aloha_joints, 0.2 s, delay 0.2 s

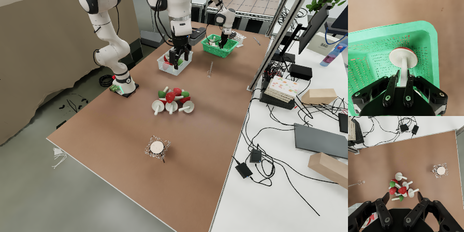R joints -12 0 6 -95 1 98 3, 566 -574 456, 5 2 -100, -15 -99 -3, 88. L joints -28 23 18 -123 -12 142 19, 556 432 73, -2 0 -100, -35 -94 1, 27. Camera 851 -1144 874, -31 51 -80, 87 48 -2
[-0.487, 0.408, 0.309, -2.139, -0.208, 2.471, 0.327, 0.31, -0.206, 0.001, 0.104, -1.665, 0.025, 1.703, 0.052, 1.00]

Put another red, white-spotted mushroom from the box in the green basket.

[-0.495, 0.370, 0.320, -2.152, -0.189, 2.465, 0.319, 0.48, -0.206, 0.001, 0.104, -1.665, 0.025, 1.703, 0.052, 1.00]
